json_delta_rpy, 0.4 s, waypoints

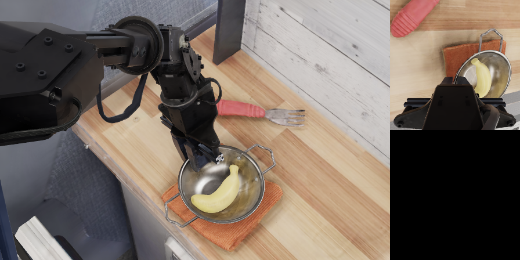R 255 78 39, 0 -28 -96, 0 -96 28, 6. Camera 36 -176 605, 36 42 -84, 76 -65 0

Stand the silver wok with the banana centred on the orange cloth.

{"arm": {"position": {"x": 1.5, "y": 2.1, "z": -1.3}, "rotation": {"roll": -0.2, "pitch": -0.7, "yaw": 1.2}, "grip": 0.53}}
